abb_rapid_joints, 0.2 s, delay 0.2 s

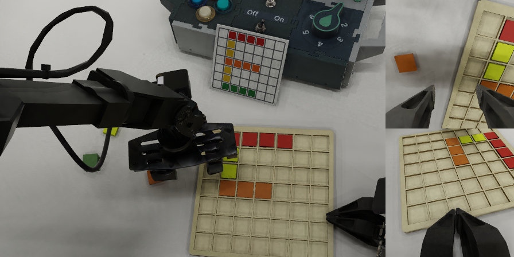R joints 9 43 67 -54 -67 -21, 190 -93 18, 23 81 -54, 96 -28 -1, 0. L joints -34 16 40 1 33 -44, 249 122 47, 0 0 -100, 15 -99 0, 47. Camera 0 4 729, 42 16 -89, 7 -99 -14
T_ROB_R: MoveAbsJ [9.3,43.3,67.3,-53.8,-67.0,-20.8], vmax, fine, tool0;
T_ROB_R: g_MoveTo 0.0;
T_ROB_L: MoveAbsJ [-34.0,15.6,40.4,1.1,32.9,-44.2], vmax, fine, tool0;
T_ROB_L: g_MoveTo 47.1;

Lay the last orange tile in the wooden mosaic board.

T_ROB_R: MoveAbsJ [9.5,43.3,67.2,-53.3,-66.2,-20.5], vmax, fine, tool0;
T_ROB_L: MoveAbsJ [-25.3,15.3,45.3,0.5,28.4,-40.4], vmax, fine, tool0;
T_ROB_L: g_MoveTo 48.2;
